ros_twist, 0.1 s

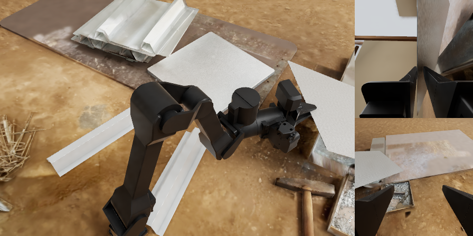R 351 -257 294, 77 -3 -64, -2 -100 2, 86. L 454 94 185, 84 -54 7, 5 -5 -100, 9. Camera -114 -11 723, 47 44 -76, 68 -73 0

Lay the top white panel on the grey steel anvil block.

right_twist: {linear: {x: 0.000, y: 0.000, z: 0.000}, angular: {x: 0.00, y: 0.00, z: 0.00}}
right_gripper: {position: 0.086}
left_twist: {linear: {x: 0.005, y: 0.005, z: -0.142}, angular: {x: 0.11, y: 0.22, z: 0.04}}
left_gripper: {position: 0.000}
